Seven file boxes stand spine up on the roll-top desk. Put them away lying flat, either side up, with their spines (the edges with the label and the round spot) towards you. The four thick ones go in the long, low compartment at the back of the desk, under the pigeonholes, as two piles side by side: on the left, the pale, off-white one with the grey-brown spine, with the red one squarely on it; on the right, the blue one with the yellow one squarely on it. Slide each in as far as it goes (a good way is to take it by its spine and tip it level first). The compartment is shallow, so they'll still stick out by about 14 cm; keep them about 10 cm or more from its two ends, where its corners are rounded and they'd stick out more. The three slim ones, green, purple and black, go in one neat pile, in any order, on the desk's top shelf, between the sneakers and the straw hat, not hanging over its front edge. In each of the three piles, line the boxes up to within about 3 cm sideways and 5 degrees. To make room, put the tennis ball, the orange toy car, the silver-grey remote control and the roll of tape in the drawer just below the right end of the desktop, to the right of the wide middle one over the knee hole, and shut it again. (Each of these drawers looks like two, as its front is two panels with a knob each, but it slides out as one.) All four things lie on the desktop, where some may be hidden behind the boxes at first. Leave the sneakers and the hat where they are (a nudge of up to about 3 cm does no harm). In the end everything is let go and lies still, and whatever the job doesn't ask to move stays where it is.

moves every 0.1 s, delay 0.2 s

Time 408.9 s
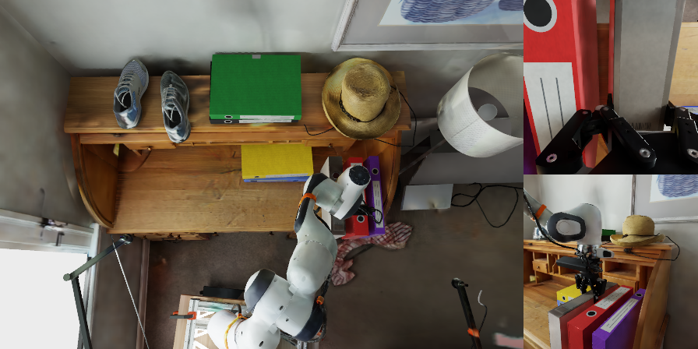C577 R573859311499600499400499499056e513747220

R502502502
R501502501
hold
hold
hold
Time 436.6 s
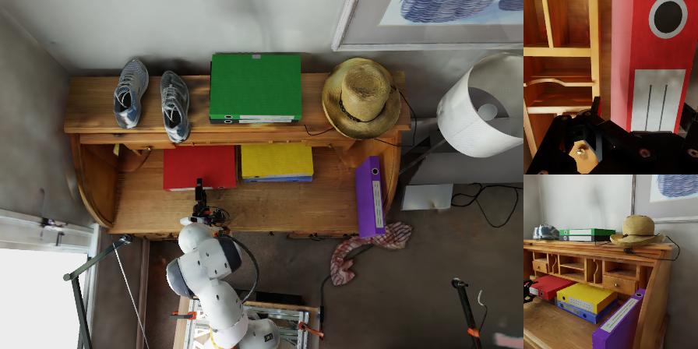C577 R430886337495507600501600493086e457766244

hold
hold
hold
hold
R501499482
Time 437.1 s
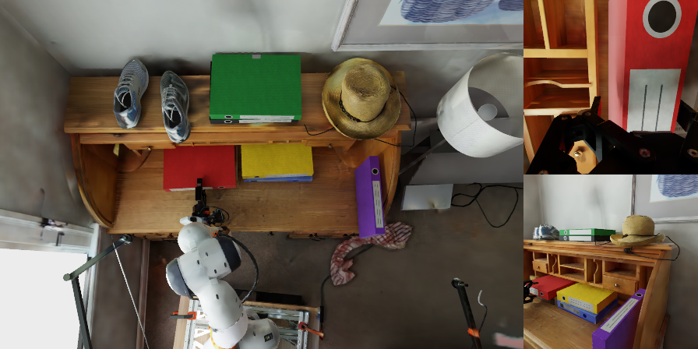C577 R430887336496508600501600492086e456766243

R501499464
R501498450e484488484
R500493442e482486480
R498485453
R498478467503499500500
R499463485503499500500
R499450496503499500500
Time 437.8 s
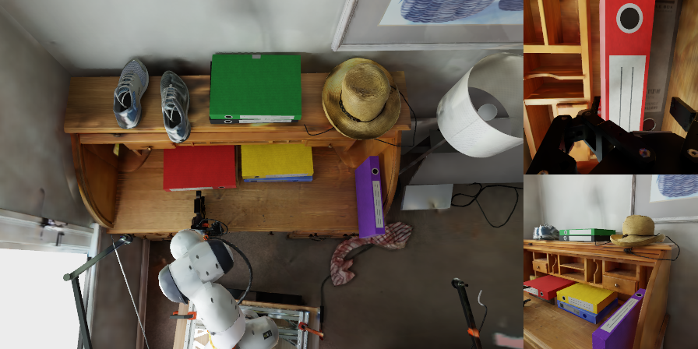C577 R429889321496510599501599490086e452764240

R500454512e510469476
R500465523e509478483
R501479535
R499492544
R497498545501498497500
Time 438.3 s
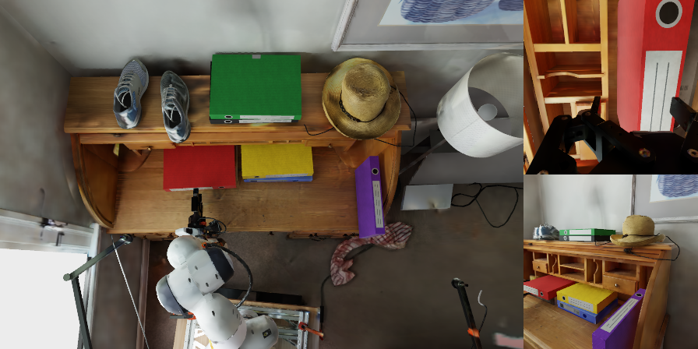C577 R429877326496508600498600492086e453758235

R496502543501497497500
R496505536501497496500
R497506530500497496500e495513510
R497506522500498496500e494511507
R496505516500497496500
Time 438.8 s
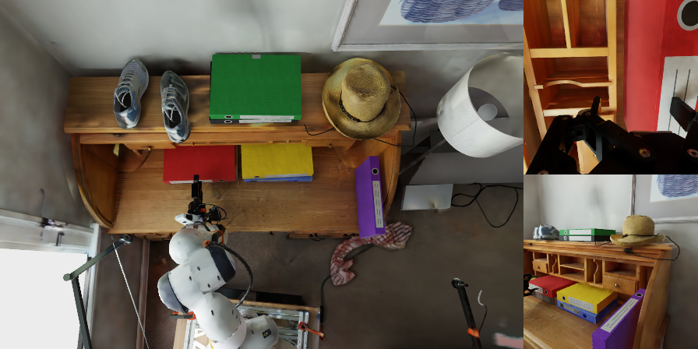C577 R429875340497508600498600492086e453759236

R495504510501497497500
R496504507501497497500
R496504505500497497500
R497504504500497497500
R497503504500497497500
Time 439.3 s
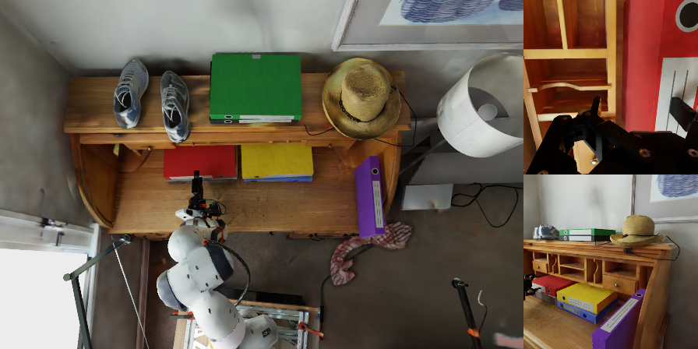C577 R429876343497508600499600492086e452760237

R497503504501497497500
R497502504501498498500
R498502503
R499501502
hold
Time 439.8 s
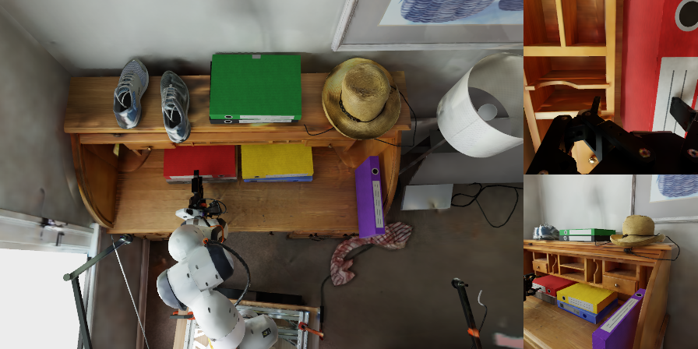C577 R428877343496508600500600492086e452761237

hold
hold
R501498500
R501498500
R501498500
R501498500
R501498500
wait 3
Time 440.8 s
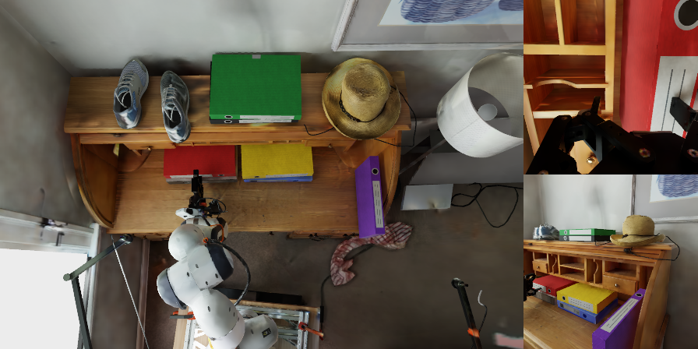C577 R428877344495507600501600493086e452761238

R499499498
R499500498
R500493480
R501486461
R520481453495511499500
R539477450490524500500
R566475464484537501474
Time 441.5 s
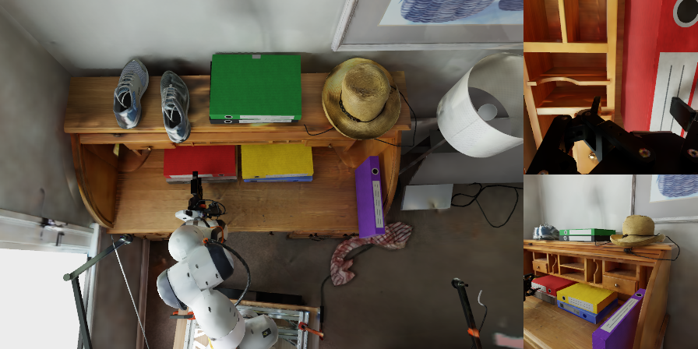C577 R428876339496507600501600493086e453759236

R581478477480543503474
R592481488477544505477
R597485494476544508487
R598488497476542510500
R595489498477540513500
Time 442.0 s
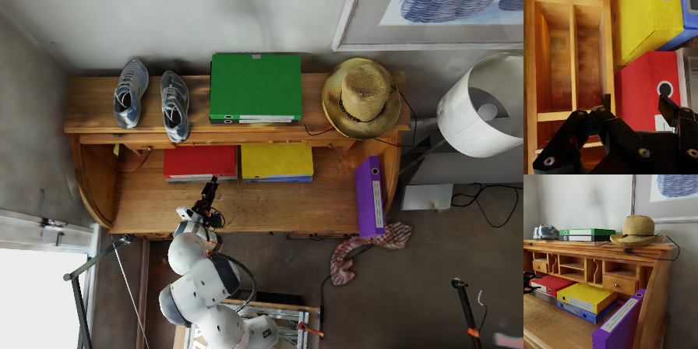C577 R457869332546526585491596475060e460749228

R590489496479536515500
R586488495481533516500
R584486492483530518500
R582484490484528519500
R580482487486525520500
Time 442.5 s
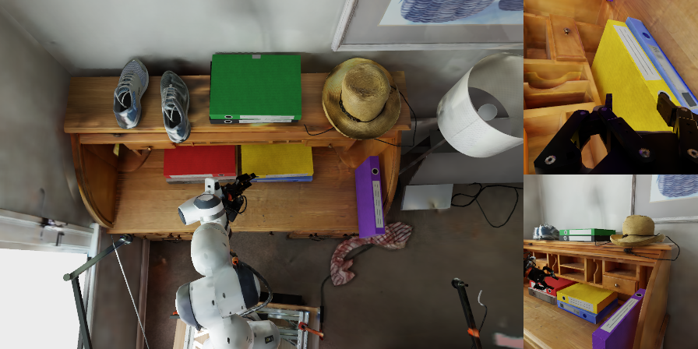C577 R496863331574551543463585462060e473744225

R578480486488523520500
R576478484491521521500
R575476482493520521500
R574475481495518521500
R573473480497517522500
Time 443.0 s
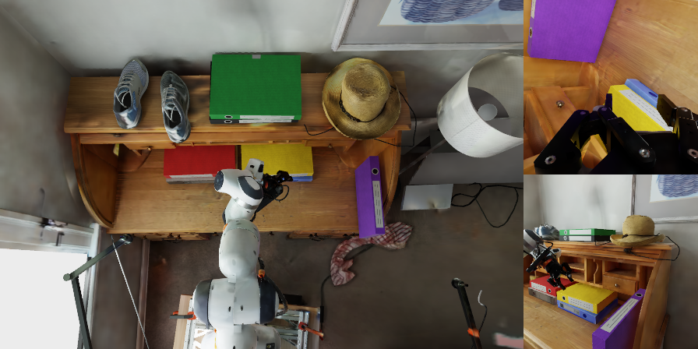C577 R534855323568573506432566467060e485741221

R572473480499515522500
R572471480501514522500
R572471480503513521500
R573470479503512521500
R572470478504511522500
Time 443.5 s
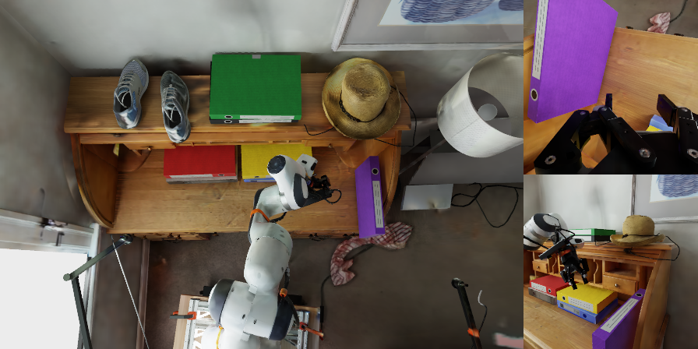C577 R563846313549587492414547479060e494740217

R572470479505511522500
R573472481507509523500
R575474483508508523500
R576484485509506525500
R577492487510504526500
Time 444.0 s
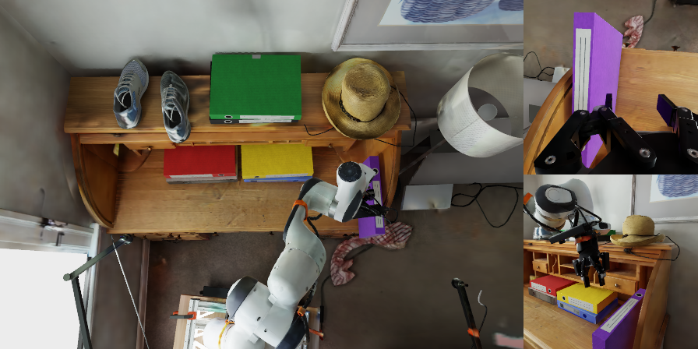C577 R593835299523597492403522493060e505742216

R556519499508502519500
R534542511506500512500
R511540521504499506500
R498526526503499503500
R497506525504499501500
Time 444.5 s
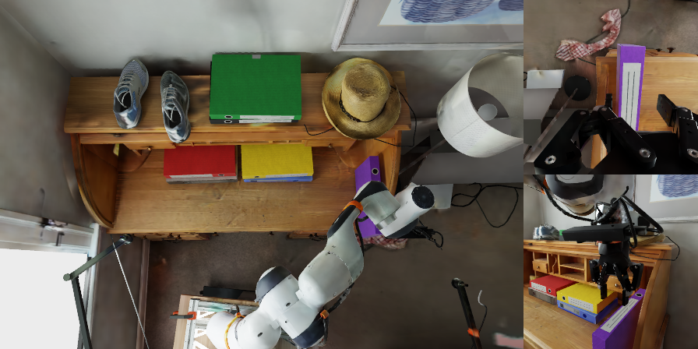C577 R614841290500600497400500498060e519750220

R499494521504500500500
R501491517504501500500
R500493515504501500500
R499496512503501500500
R499499508
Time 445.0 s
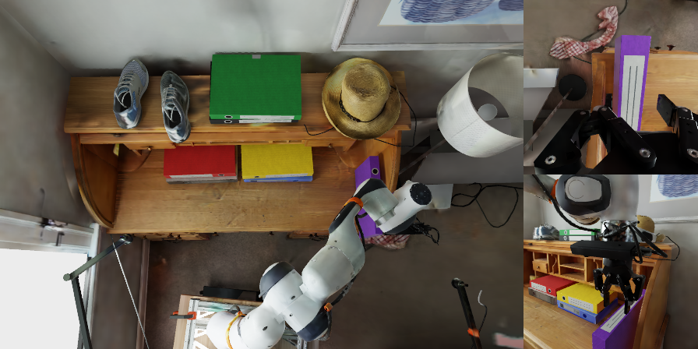C577 R614843294500600499400500497060e521753222

R500501504
R501502501
R502502499
R502501498
hold
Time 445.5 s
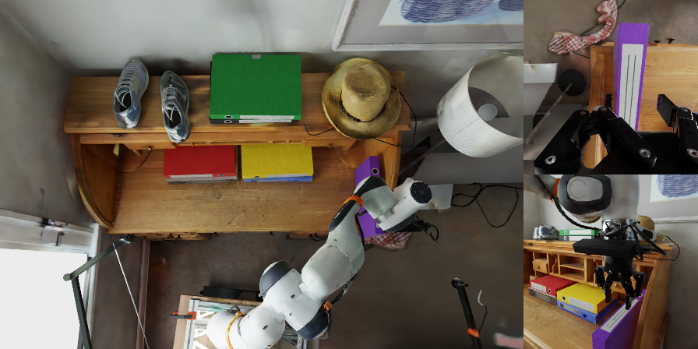C577 R613843296499600500400499498060e521754223

hold
hold
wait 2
R499512500
R498525500
R497532500
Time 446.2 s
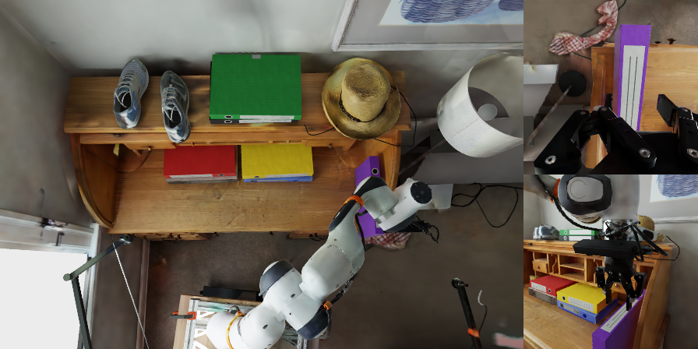C577 R614843296500600500400500498060e521754223

R496536499
R496535498
R495533498
R495527498
R494523499
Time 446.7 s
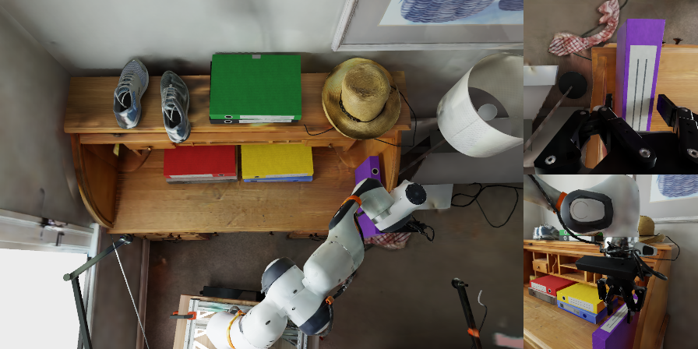C577 R614854296500600500400500498060e522757225

R494512499
R494504499
R494500499501499501460
R494500499501499501460
R494500499501499501460
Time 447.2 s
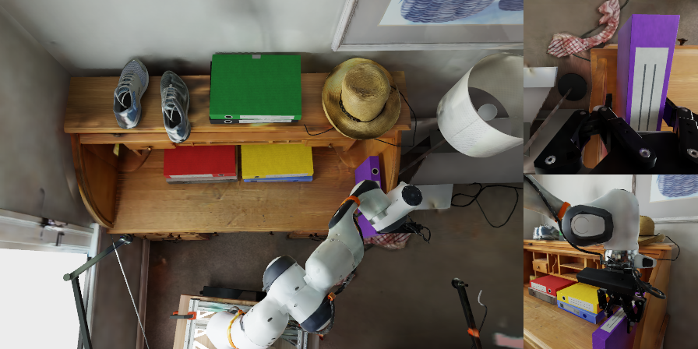C577 R614859296501600499400501498057e523758226

R494500499501499501460
R494500499501499501461
R494500499501499501461
R494500498501499501461
R494500498
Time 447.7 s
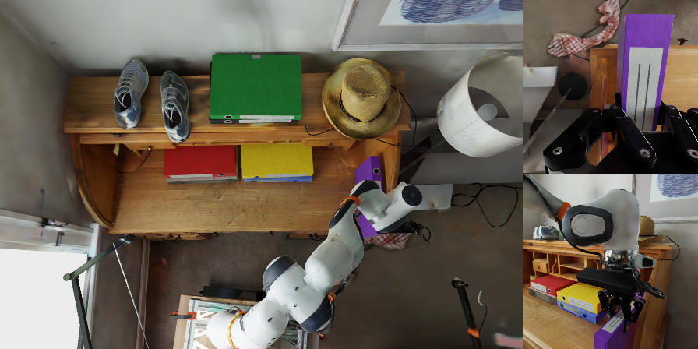C577 R614859296500600500400500498039e523758226

R495500497
R496500497
R498500497
R492500497
R486500497
